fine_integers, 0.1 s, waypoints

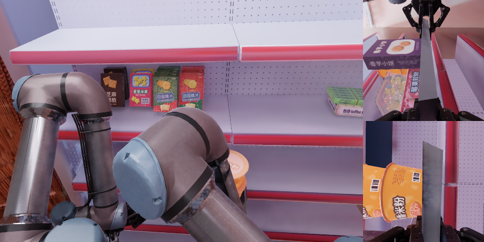R 254 -20 52, 100 1 3, 3 -1 -100, 23. L 298 211 52, 49 -87 2, 3 -1 -100, 23. Camera -246 13 790, 83 11 -55, 10 -99 -5
25403,-2005,5210,-11967,11781,-12196,2339,29773,21106,5174,-4736,19074,-19345,2336

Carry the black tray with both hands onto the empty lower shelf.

27288,-1404,4821,-11810,12095,-12368,43,30793,21587,4821,-5111,18909,-19145,0
